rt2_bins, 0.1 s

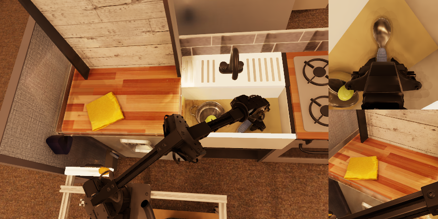R 270 -382 -79, 0 -1 -100, -69 -72 1, 31. Camera 8 -249 700, 36 18 -92, 8 -98 -16

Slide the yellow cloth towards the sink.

0 129 130 142 128 128 128 86
